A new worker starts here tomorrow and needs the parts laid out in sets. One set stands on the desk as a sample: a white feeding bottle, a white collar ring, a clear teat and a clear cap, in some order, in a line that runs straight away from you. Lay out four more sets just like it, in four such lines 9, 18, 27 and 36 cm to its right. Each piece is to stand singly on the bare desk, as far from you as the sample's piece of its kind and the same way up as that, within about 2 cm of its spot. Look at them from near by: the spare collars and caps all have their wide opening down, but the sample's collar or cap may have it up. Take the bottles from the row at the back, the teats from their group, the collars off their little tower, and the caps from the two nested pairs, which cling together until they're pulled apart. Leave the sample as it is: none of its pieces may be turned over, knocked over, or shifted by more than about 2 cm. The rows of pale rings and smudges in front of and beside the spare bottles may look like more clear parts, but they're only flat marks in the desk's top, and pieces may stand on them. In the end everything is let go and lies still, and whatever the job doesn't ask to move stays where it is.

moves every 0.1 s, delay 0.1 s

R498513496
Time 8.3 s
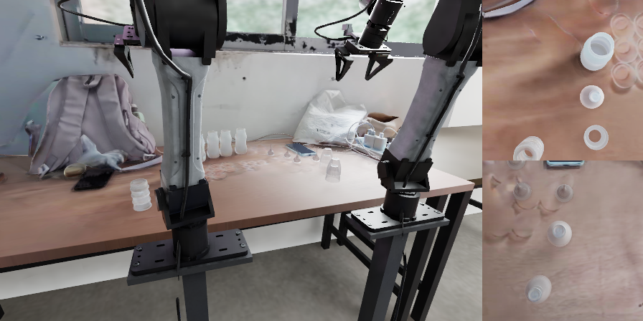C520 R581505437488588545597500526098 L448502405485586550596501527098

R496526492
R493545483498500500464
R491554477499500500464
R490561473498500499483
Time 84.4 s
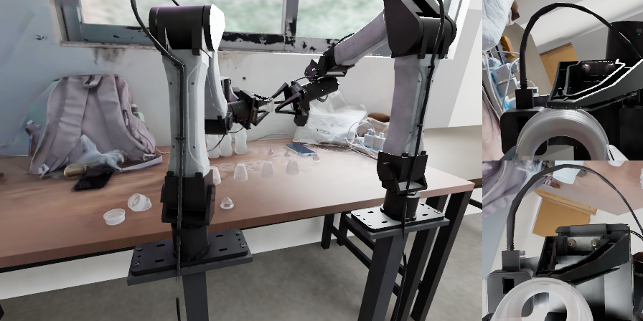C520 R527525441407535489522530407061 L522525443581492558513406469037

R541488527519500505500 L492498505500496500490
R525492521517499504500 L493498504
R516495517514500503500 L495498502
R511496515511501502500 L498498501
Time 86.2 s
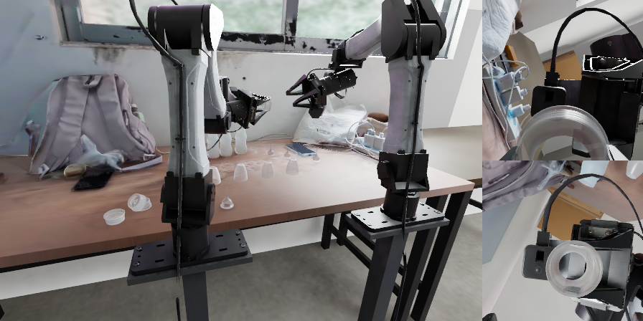C520 R539521450405532496520549415061 L520524444579492561514406469037

R448509477490500499500
R455507476486502498500
R466509480485504496500
R483509488487505495500
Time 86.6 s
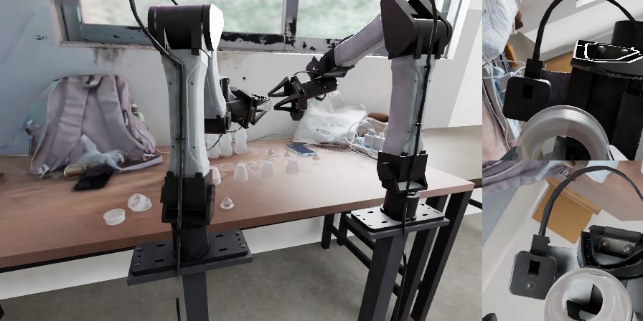C520 R523523448404528493521553418061 L520524444579492561514406469037

R493507491490505495500
R496505490494502497500 L503500499
R496504490497501497500 L503500499
R496503489 L502500499
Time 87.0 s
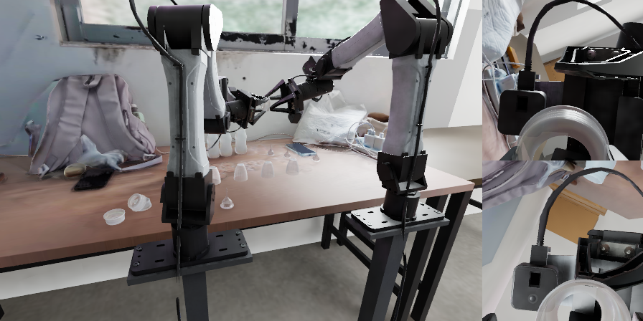C520 R521524448405530495519545413061 L519524444578492562514406469037

R496503489 L502500500
R498501493
hold
hold
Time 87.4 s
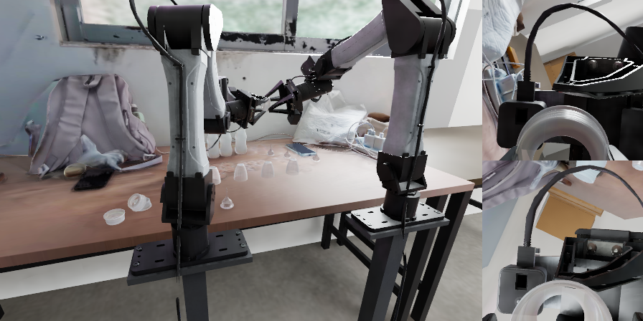C520 R520525445405532494520543412061 L519524444578492562514406469037

hold
hold
hold
hold
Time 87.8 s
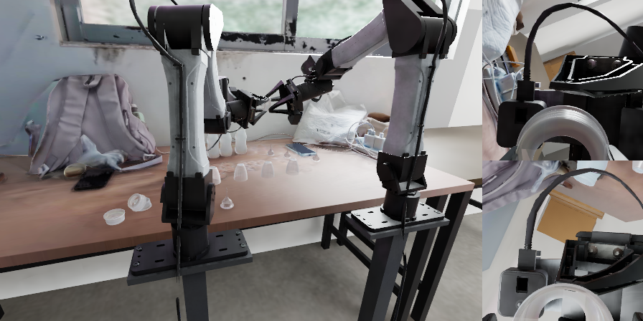C520 R520525445406532494520543412061 L520524444579492561514406469037

R500499500500500501472
R500500500500500501472
R500500499499500500487
R500500499499500500492
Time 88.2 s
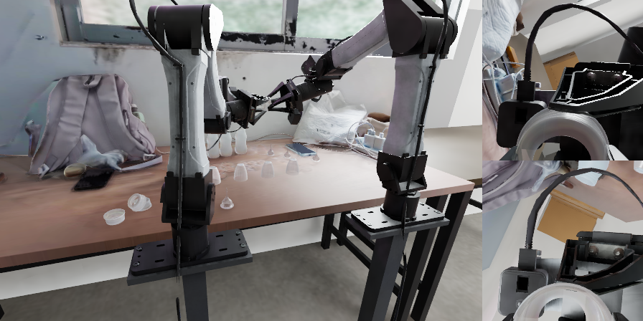C520 R520525445405532495520544412043 L520524444579492561514406469037

R500500500499500500492 L500500500500500499524
R500500500499500500492 L500500500500500499524
L500502500499500500514
L500503501
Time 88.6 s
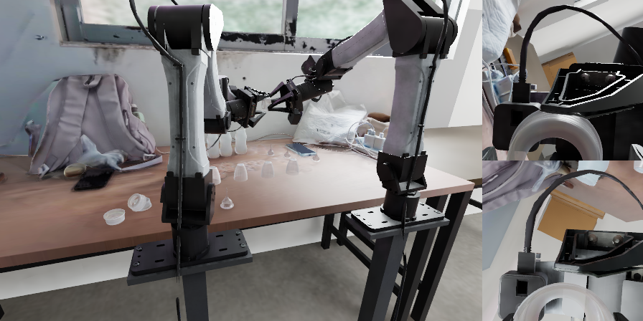C520 R520525445405532495520543412043 L520523444579491561514406468060

L500503501
hold
R511503501504497500490 L484502495498500501500
R522507502507494499490 L468502490497499502500
